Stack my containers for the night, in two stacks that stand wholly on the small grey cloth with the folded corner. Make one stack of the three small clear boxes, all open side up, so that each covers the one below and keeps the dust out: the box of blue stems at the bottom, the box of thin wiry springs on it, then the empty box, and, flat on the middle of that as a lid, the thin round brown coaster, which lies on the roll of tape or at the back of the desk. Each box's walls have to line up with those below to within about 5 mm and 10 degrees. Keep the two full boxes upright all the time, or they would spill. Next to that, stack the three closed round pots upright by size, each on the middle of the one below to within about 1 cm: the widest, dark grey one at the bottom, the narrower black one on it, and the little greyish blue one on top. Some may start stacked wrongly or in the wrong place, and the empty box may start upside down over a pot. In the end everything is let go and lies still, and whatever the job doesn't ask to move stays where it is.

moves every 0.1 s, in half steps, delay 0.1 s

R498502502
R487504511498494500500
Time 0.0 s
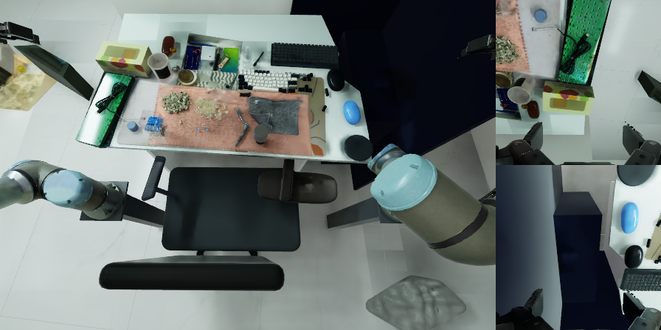C571 R666639384501589545400498505088 L338631390501585552400501501087

R475510523496486500500
R458516536494478500500
R442522545492472500500
R423528556490464499500
R405536561488458499500
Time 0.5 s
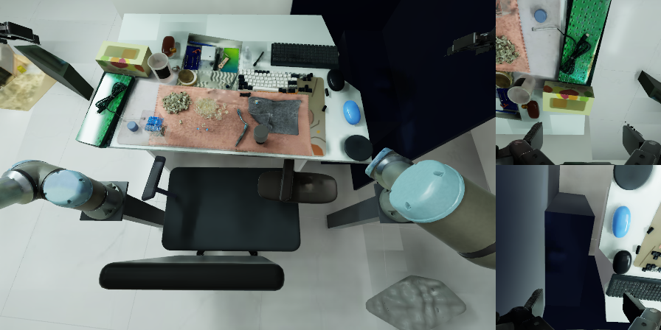C571 R655643392493591540401498487088 L338631390501585552400501501087

R385544564486454497500
R361554561486452495500
R339562558484448493500
R317572547486444491500
R298578532487442489500
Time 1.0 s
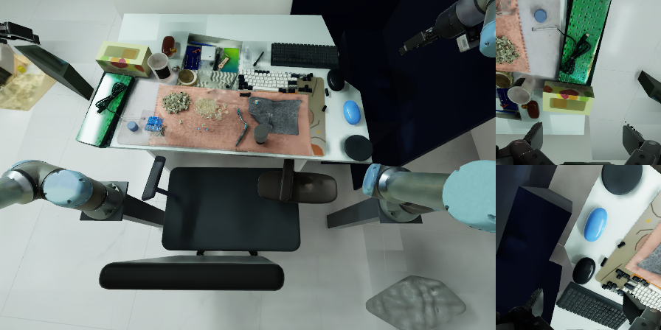C571 R622656405483596524414498449088 L338631390501585552400501501087

R283588511487440489500
R272594488487442487500
R268600464489442485500
R267604440491442486500
R278604418493442486500
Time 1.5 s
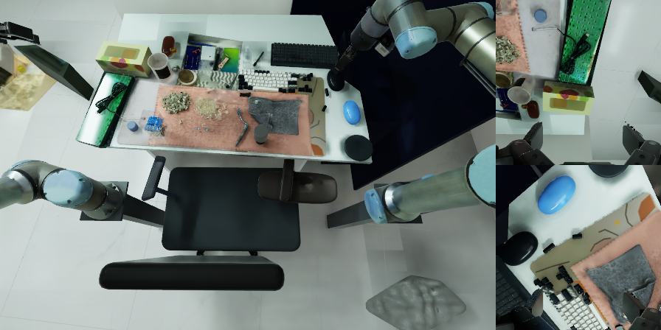C571 R570678401486599507446499416088 L338631390501585552400501501087

R291604399495446486500
R310602384497450486500
R332596377497454488500
R356588378499458488500
R382576388501464490500
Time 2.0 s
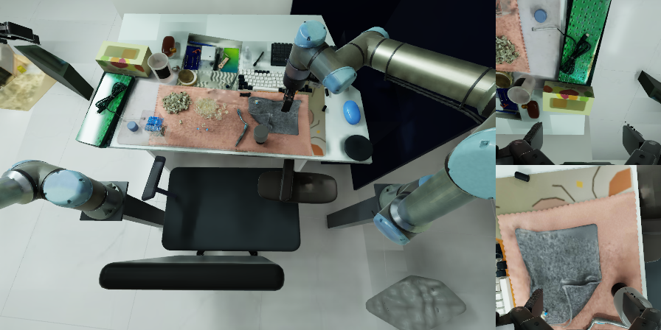C571 R527700375495600500483499401088 L338631390501585552400501501087

R409564401500472492500
R436548425500480494500
R462530454500488496500
R485514481
R496504496
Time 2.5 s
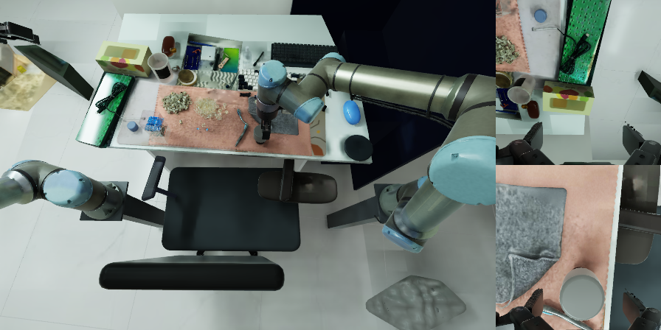C571 R513710360500600500498500400088 L338631390501585552400501501087

hold
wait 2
R494510502
R490518501
R488526503
R490526501
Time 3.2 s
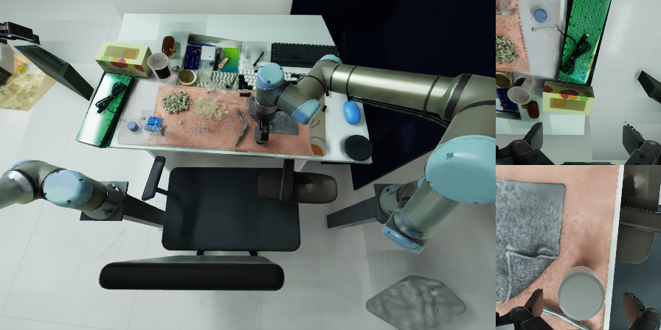C571 R512713360500600500499500400088 L338631390501585552400501501087

R494528502
R498530500
R500530500
R500528500
R502520500
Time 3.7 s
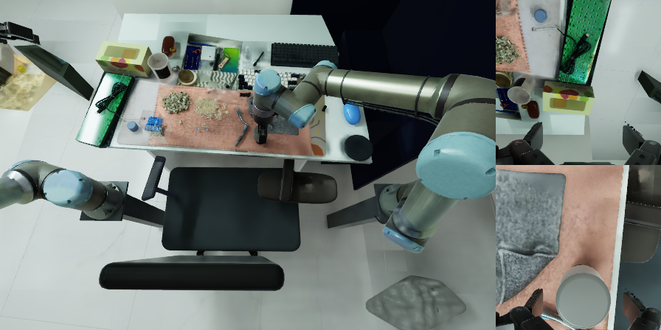C571 R511719360500600500499500400088 L338631390501585552400501501087

R502514500500500500460
R502510500500500500460
R500508500500500500460
R500506500500500500460
R500504500500500500460
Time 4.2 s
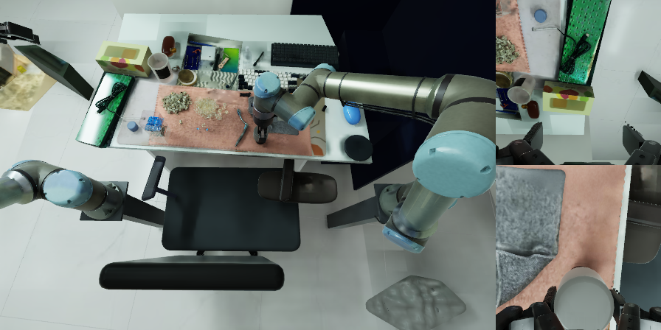C571 R511721360499600500499500400061 L338631390501585552400501501087

R502504500500500498460
R502492498498500498460
R502480498
R500468500
R500464502
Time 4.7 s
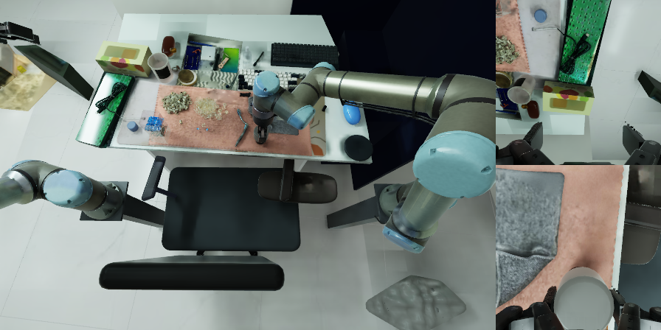C571 R511718360501600499499499400061 L338631390501585552400501501087

R500464502
R500464502
R498476502
R500488502
hold
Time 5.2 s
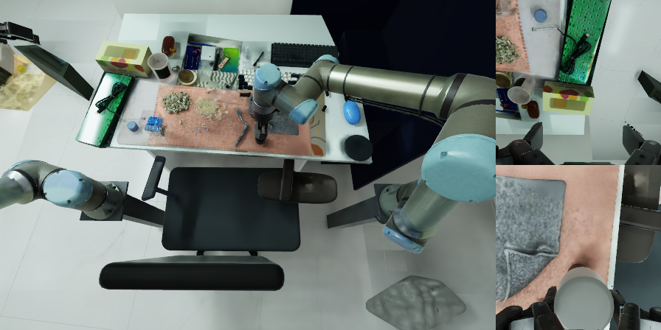C571 R511713360501600500499500400061 L338631390501585552400501501087

hold
R532516540500510502490
R612554616502530502490
R689586670500548500490
R685578646500544500490
R600540571500524500490
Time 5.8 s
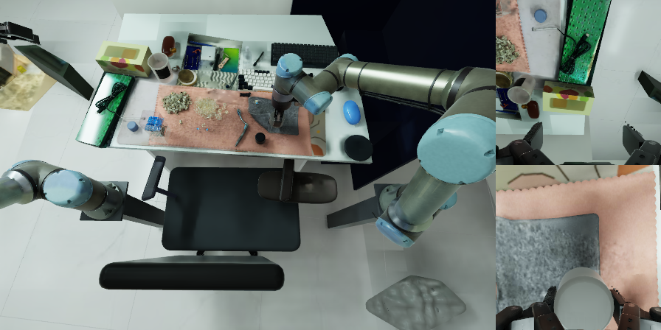C571 R538725384500600499476499403061 L338631390501585552400501501087

R527510517502506500490
hold
hold
hold
hold
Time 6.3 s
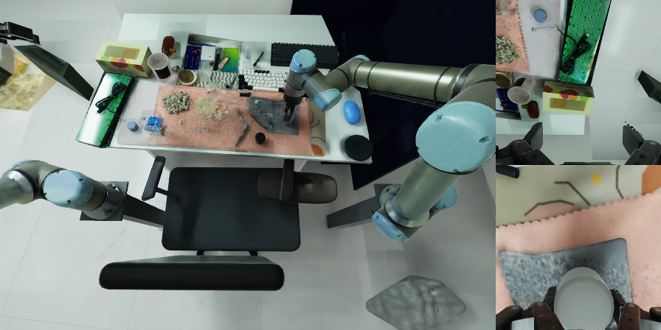C571 R541726386500600500473500404061 L338631390501585552400501501087

R500506500
R500516502
R500524500
R500528500
R502522500
R502518500
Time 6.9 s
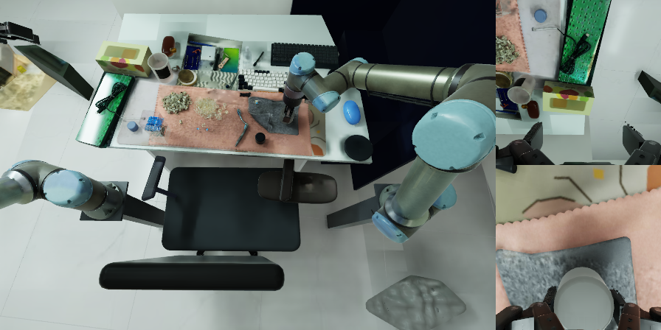C571 R541730386500600501473501404061 L338631390501585552400501501087

R502512498498500500518
R502508498498500500518
R502506498498500500518
R502504498500500500513
R502494498
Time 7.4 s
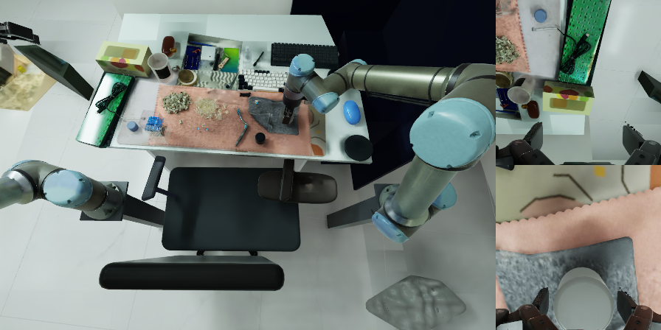C571 R541731386500600500473500404079 L338631390501585552400501501087

R500482500
R500472500
R498468502
R500468502
R498468502
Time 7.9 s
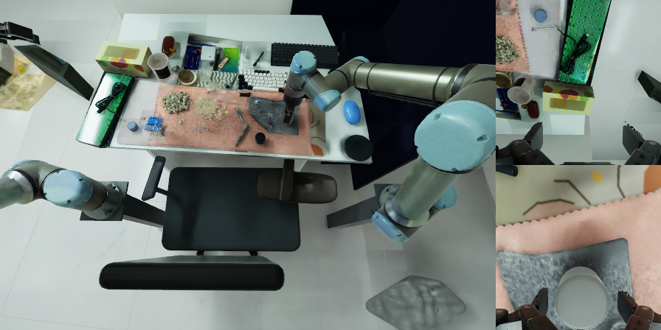C571 R541726386500600500473500404078 L338631390501585552400501501087

R500470500500500500494
R500470502500500500494
R500480502500500500494
R498490502
hold
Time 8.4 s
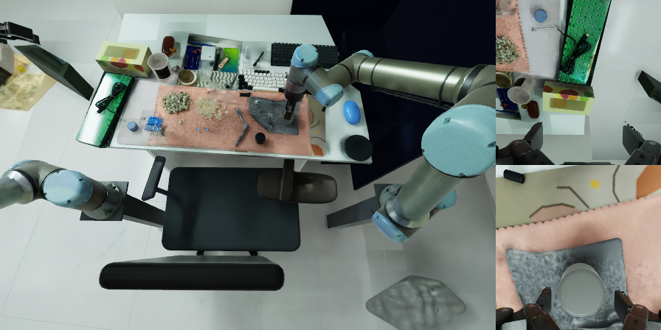C571 R541721386500600500473500404072 L338631390501585552400501501087

hold
R459500472500492500500
R375504403500472500500
R306510332500452500500
R328510333500454500500
R413506405500476500500
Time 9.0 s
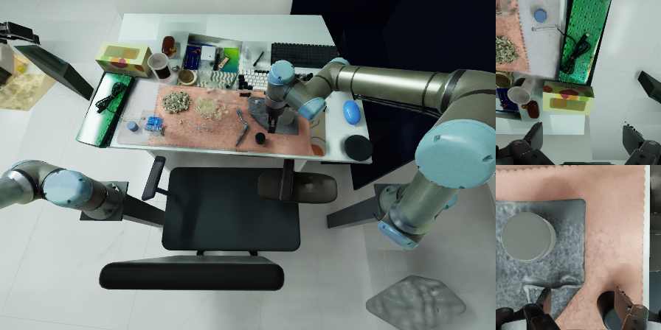C571 R514722362500600500496500400072 L338631390501585552400501501087

R479504473
hold
hold
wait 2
R500512502
R500520502
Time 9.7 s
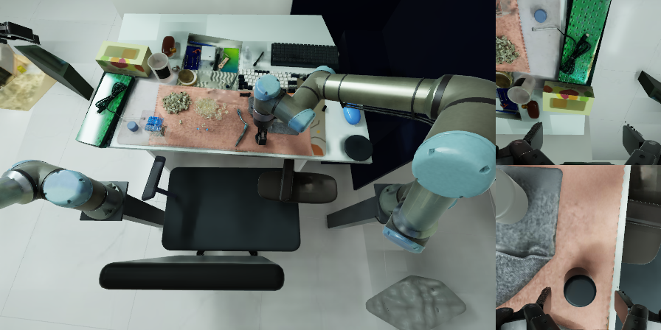C571 R511723359500600500499500400072 L338631390501585552400501501087

R500528502
R500526500
R500528502
R500524502
R500518502
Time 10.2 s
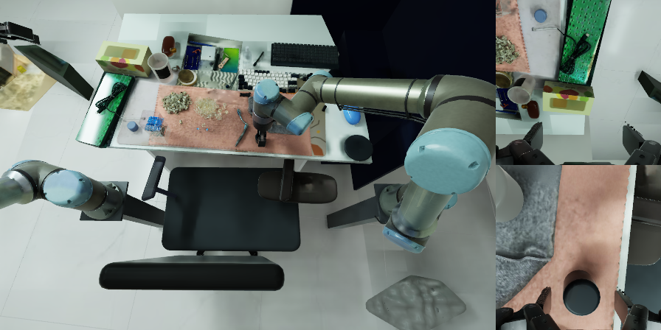C571 R511729360500600500499500400072 L338631390501585552400501501087

R500516500
R500516500
R500518500
R500514500500500500460
R500512500500500500460
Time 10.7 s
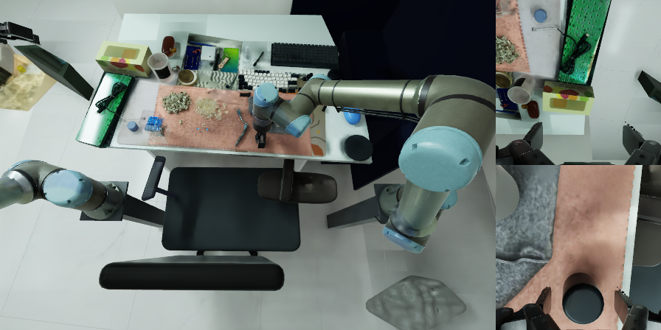C571 R511732360500600500499500400072 L338631390501585552400501501087

R500508500500500500460
R500504500500500500460
R502502500500500498460
R502502500498500498460
R502490500498500498460
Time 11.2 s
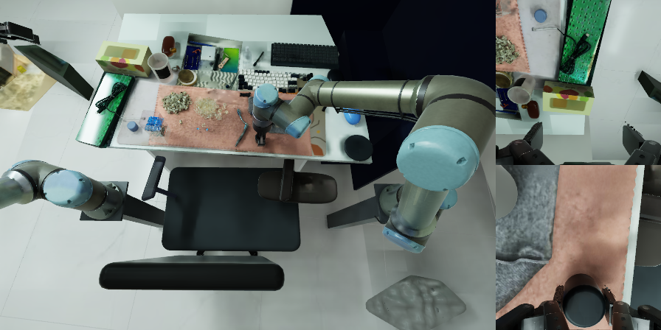C571 R511733360500600500498500400045 L338631390501585552400501501087

R500478498
R500466500
R498462502
R498476502
R498488502
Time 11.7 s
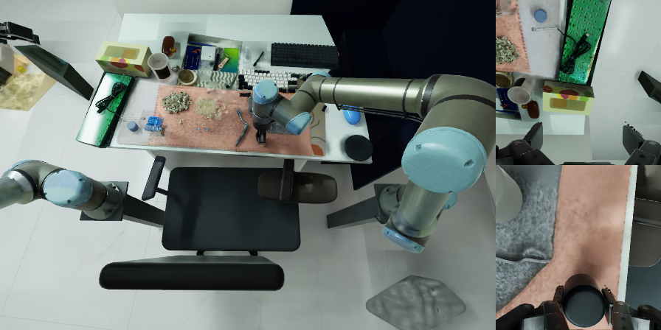C571 R511728360501600499498499400045 L338631390501585552400501501087

R498496500
R498496500
R498496500
R498496500
R498496500
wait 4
R534476540500510500490
R612424618500530500490
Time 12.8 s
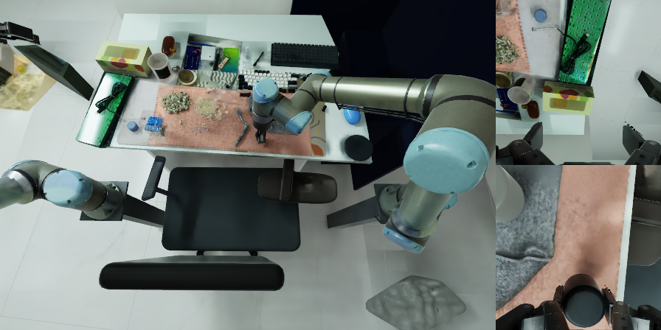C571 R512727361500600499498499400045 L338631390501585552400501501087

R691380676502548500490
R644414624502534500490
R602446573500524500490
R541484524498508500490
R531486520500508500490
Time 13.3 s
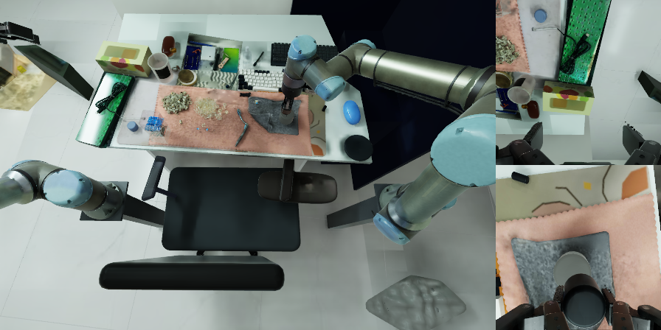C571 R541709386500600500473500404045 L338631390501585552400501501087

hold
hold
hold
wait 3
R500512500
R500522500
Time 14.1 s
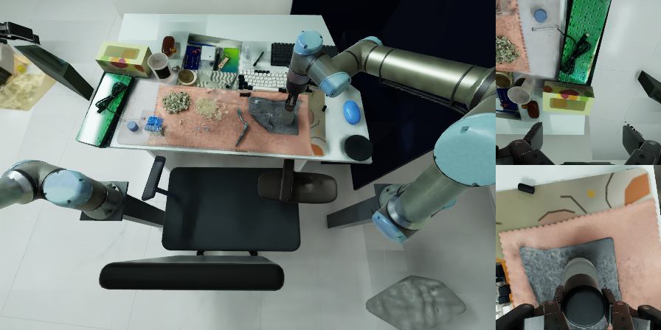C571 R541709386500600500472500404045 L338631390501585552400501501087

R500530498
R500530498
R500530498
R500528500
R500528498
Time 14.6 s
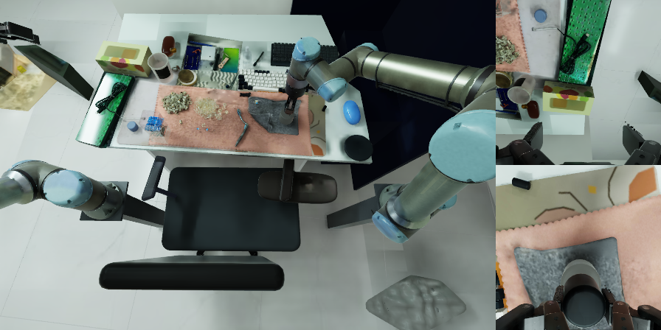C571 R541715386500600500473500404045 L338631390501585552400501501087

R500530498
R500524498
R500516500
R500508500500500500517
R500506500498500500517
